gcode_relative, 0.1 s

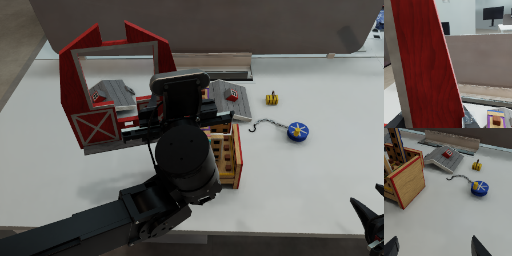R 240 -302 215, 84 44 -31, 46 -89 -1, 60. L 353 58 374, 96 28 5, 28 -95 -9, 44. Camera -1 -1 701, 64 4 -77, 2 -100 -3

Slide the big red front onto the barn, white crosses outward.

T1 G91 G1 X0.0 Y0.0 Z0.0 A0.0 B0.0 C0.0 S59.5
T2 G91 G1 X-9.2 Y-2.4 Z-3.9 A-0.1 B0.6 C0.6 S0.0
